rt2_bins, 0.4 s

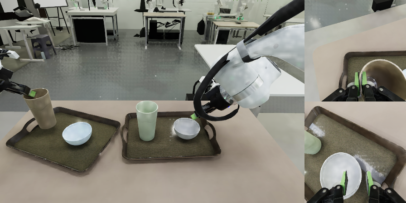R 527 -240 91, 30 49 -82, 60 -76 -23, 40. L 542 451 191, 61 -29 -74, -35 -93 7, 8. Camera -81 -25 568, 83 -2 -55, -2 -100 2

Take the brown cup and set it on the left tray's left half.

0 129 130 119 128 128 128 137 128 128 116 128 128 128 255
